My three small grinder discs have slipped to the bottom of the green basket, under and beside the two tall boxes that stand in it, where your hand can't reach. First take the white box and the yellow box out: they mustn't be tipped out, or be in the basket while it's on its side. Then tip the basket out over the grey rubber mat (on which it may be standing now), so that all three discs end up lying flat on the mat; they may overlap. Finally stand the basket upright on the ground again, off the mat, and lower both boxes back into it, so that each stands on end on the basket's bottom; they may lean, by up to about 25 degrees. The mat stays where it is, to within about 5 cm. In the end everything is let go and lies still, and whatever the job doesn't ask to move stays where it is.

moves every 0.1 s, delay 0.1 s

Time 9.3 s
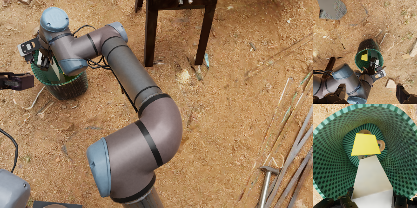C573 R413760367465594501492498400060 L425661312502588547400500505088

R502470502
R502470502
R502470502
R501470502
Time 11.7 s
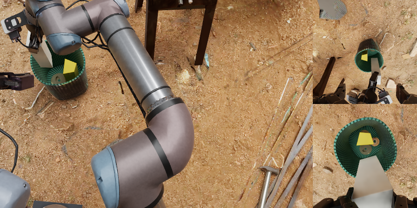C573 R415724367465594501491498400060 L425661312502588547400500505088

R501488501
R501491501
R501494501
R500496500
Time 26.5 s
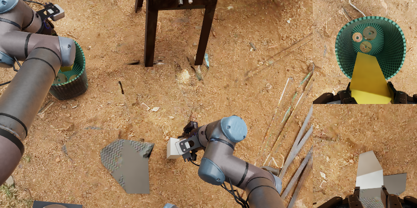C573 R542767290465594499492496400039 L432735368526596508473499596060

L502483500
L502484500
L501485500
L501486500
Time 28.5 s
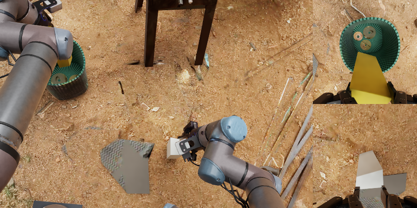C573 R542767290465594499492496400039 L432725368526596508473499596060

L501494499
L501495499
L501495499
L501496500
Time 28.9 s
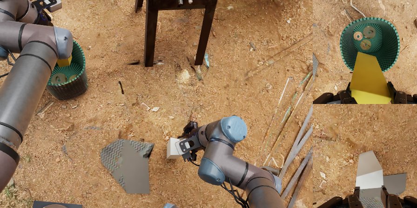C573 R542767289465594499492496400039 L432724368526596508473499596060

L501497500
L501497500
L501498500
L501498500
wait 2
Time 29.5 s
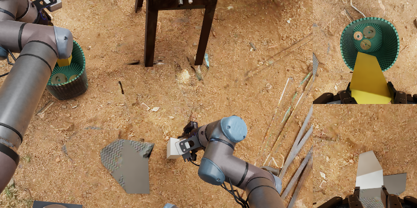C573 R542767289465594499492496400039 L432723368525596508473499596060

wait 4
L506493505
L522475518500502500490
L544452532500504500490
L564431542500506501490
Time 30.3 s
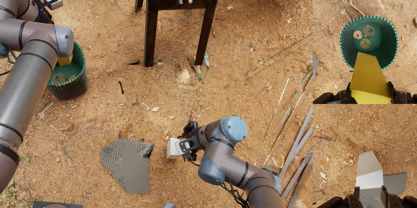C573 R542767289465594499492496400039 L434721369526596509473498596060

L574423542500507501490
L567430534500506501490
L549450523500504500490
L530470513
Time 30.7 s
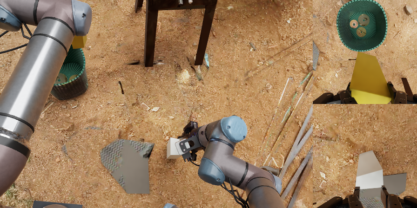C573 R542767289465594499492496400039 L452702379525596508479498598060

L516485506
L508494503
L504498501
L502500501
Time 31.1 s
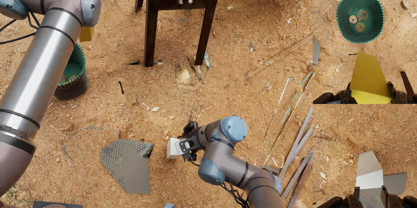C573 R542767289465594499492496400039 L456698381526596507479498598060

hold
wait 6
R498498506501501501500
R491495523503501502500
R478489549505501503500
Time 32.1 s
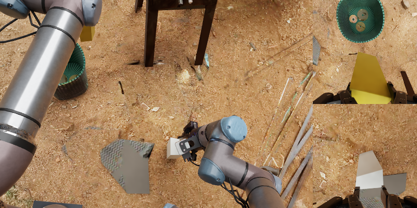C573 R541767290464593499492496400039 L456698381526596507479498598060

R457483578508501506500
R431478605510500509500
R438482588509500509500
R411480599509499512500
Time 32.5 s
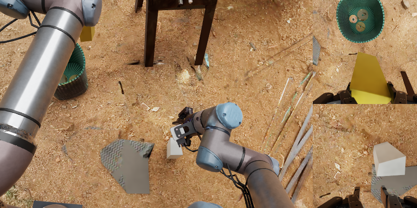C573 R532763310460592506491503400039 L456698381526596507479498598060

R429485572507499510500
R398483581507498513500
R418487560505498511500
R382485567505497515500
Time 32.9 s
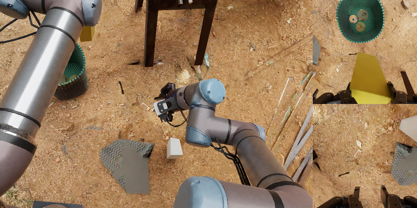C573 R516759327453588511491508401039 L456698381526596507479498598060

R405489549503497512500
R368487550502495516500
R396491534501496513500
R362490529500494517500
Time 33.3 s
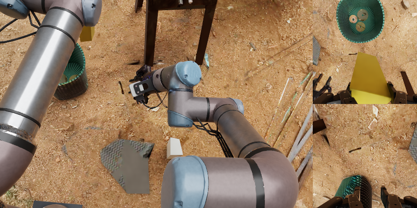C573 R491756342444581513493511401039 L456698381526596507479498598060

R392493518500495513500
R365493509498492516500
R396496503498494513500
R376496493497492515500
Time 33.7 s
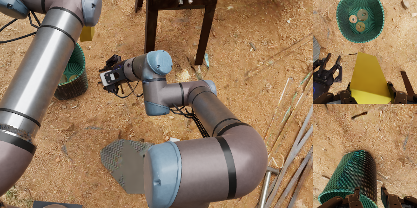C573 R458753349432573510497510401039 L456698381526596507479498598060

R370497482495491515500
R395498482496492512500
R401499477496492511500
R425501479496494509500
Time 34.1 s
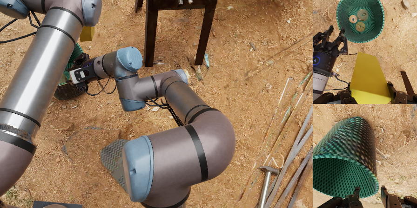C573 R434753347425566504501508400039 L456698381526596507479498598060

R448501483497496506500
R467501489498497504500
R482501493
R491501496
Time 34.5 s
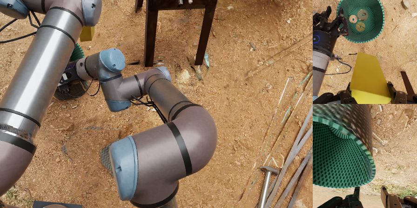C573 R419752343421561499505506400039 L456698381526596507479498598060

R495502498
R497502498
R498502499
hold
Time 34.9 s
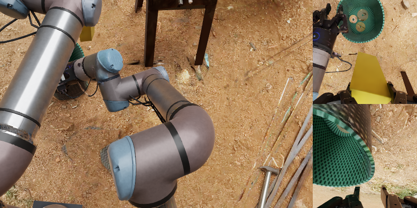C573 R418753343421561499506505400039 L456698381526596507479498598060

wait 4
R502505500500501501500
R502511500499501502500
R503517499499502503500
R503519499498502503500
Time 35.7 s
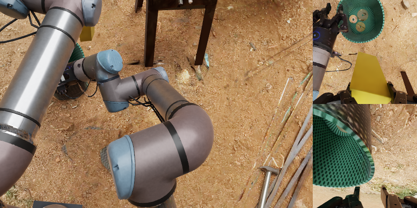C573 R418754343420560499505505400039 L456698381526596507479498598060

R502519499498502502500
R501518499
R501520499
R500522499
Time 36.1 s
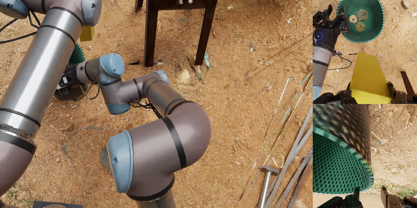C573 R418758343419558499504504400039 L456698381526596507479498598060

R500523499
R499522500
R499518500500500500460
R499514500500500500460
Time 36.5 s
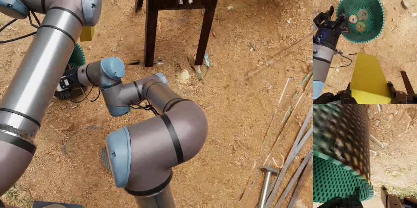C573 R418763342419558499503504400039 L456698381526596507479498598060

R499509500500500500460
R499506500
R500503500500500500469
R500502500500500500483
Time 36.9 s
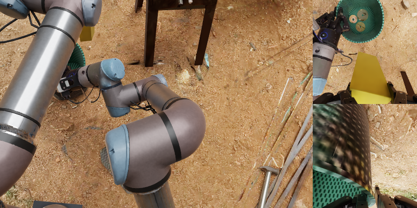C573 R418766342419558499503504400013 L456698381526596507479498598060

R500502499500500500489
R500501499500500500489
R500495499500500500489
R500489499
R500483499
R500478499
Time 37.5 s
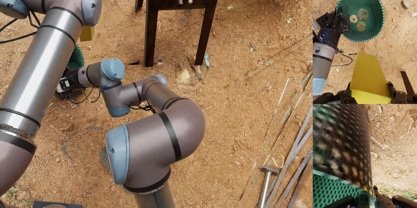C573 R418765342419558499503504400010 L456698381526596507479498598060

R500474500
R500473500
R500475500
R500480500
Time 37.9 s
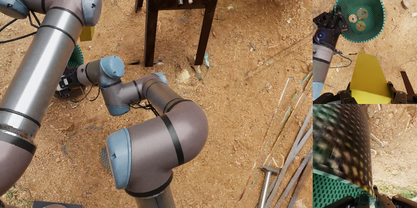C573 R418760342419558499503504400010 L456698381526596507479498598060

R500486500
R500491500
R500495500
R500496500
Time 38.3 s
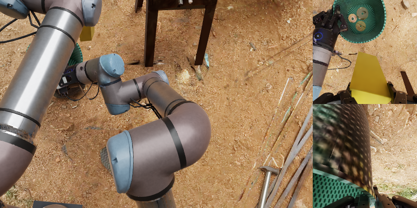C573 R418757342419558499503504400010 L456698381526596507479498598060

R500497500
hold
hold
hold
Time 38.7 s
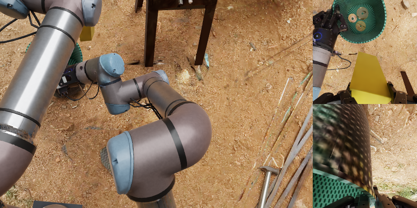C573 R418756342419558499503504400010 L456698381526596507479498598060

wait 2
R504500495498501499490
R508498491495502498490
R511497486493503497490
R513496484492504496490
R515495483491504495490
